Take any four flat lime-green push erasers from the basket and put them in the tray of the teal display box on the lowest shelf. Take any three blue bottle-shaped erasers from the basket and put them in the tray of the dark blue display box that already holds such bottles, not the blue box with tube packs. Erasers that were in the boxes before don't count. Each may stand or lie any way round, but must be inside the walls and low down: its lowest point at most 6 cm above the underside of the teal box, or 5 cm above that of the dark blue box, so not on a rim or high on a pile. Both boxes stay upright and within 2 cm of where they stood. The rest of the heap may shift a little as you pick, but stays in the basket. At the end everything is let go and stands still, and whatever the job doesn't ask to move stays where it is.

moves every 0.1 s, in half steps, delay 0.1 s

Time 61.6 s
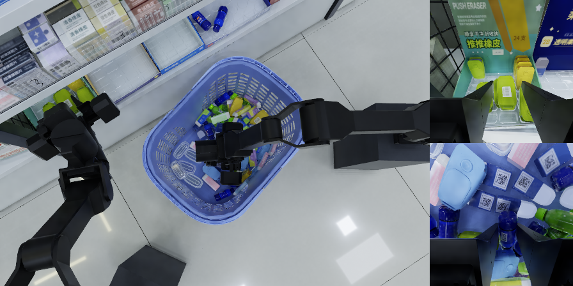C581 R511760276498600499504501600023 L416674296449541576584502555040

R497500501499500502492 L575490424466526483500
R493498501500500500492 L570486430470524484500
R484496501501500498495 L559486438475522487500
R476492503500500500506 L541488456482516491500
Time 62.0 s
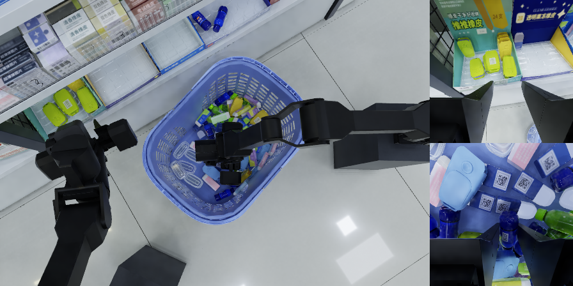C581 R510759275498600498504502600020 L429671283467561572592502540040

R474490502 L528494467488510494500
R481462502 L514496485495506497500
R493438501 L505498496
R499424502
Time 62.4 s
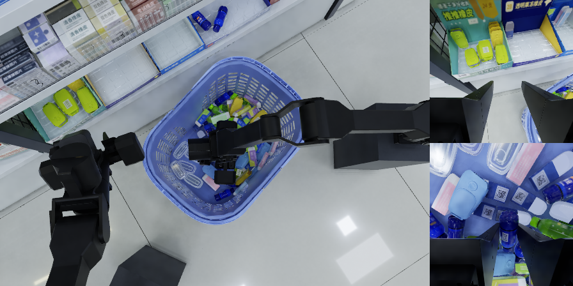C581 R507755276498600498504502600020 L434670277474567570594501534040

R501426503
R502442501
R502460501
R502480501
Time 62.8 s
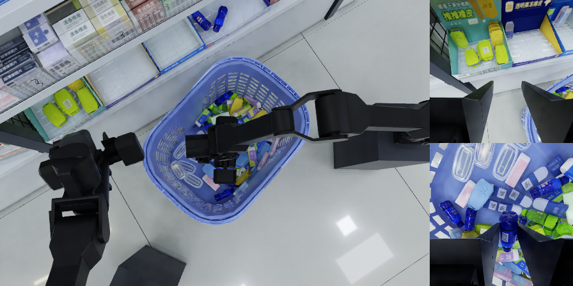C581 R506742276498600498504502600020 L434670277474567570594501534040

R502494501
hold
hold
R498484512502504505500
R499470524503508511500
